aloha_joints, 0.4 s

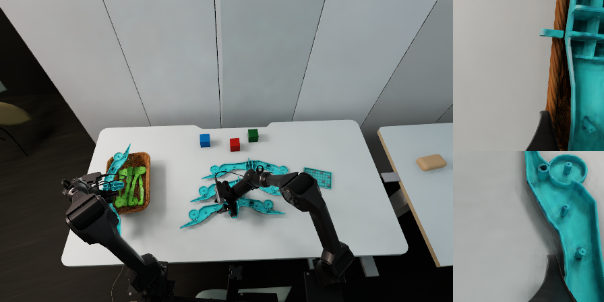R joints 34 133 -78 63 41 -113, 283 74 26, -17 64 -75, 98 18 -7, 46. L joints 44 111 -68 -15 44 42, 303 543 99, 19 0 -98, 18 -98 4, 53. Camera -147 49 1095, 56 -2 -83, -6 -100 -2
[0.762, 1.934, -1.186, -0.256, 0.769, 0.728, 0.53, 0.588, 2.320, -1.365, 1.095, 0.713, -1.975, 0.47]

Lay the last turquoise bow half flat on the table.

[0.751, 1.948, -1.177, -0.278, 0.752, 0.741, 0.52, 0.588, 2.320, -1.365, 1.095, 0.713, -1.975, 0.46]
